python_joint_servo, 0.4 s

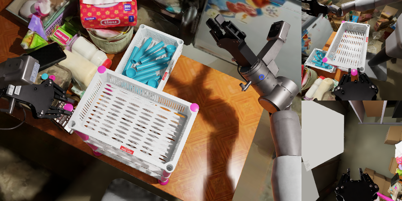R joints 64 13 -62 -38 130 49 46, 603 51 441, 19 85 49, 19 45 -87, 29. L joints -53 121 48 -120 -70 13 -71, 279 280 391, 22 -71 -67, -95 -30 0, 20. Camera 172 17 1018, 30 14 -94, 43 -90 0
right.servo_j([1.121, 0.226, -1.075, -0.665, 2.266, 0.856, 0.801])
right.gripper.move(0.029)
left.servo_j([-0.920, 2.104, 0.841, -2.094, -1.219, 0.231, -1.235])
left.gripper.move(0.020)

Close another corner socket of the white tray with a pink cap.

left.servo_j([-1.134, 2.142, 0.996, -2.227, -1.181, 0.299, -1.223])
left.gripper.move(0.000)
